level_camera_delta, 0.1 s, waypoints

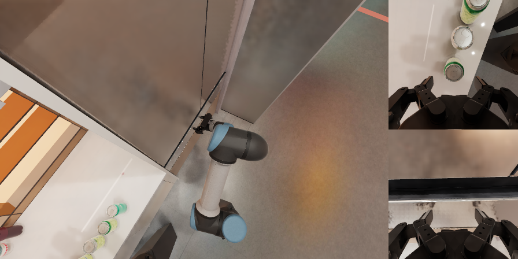R 16 1258 443, -64 66 38, 51 0 86, 85. L -570 986 -352, 1 100 -1, 96 -1 -27, 85. Camera 1432, 0 95 30, 100 0 0

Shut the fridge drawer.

R498500499500499499499 L499500500500500500499
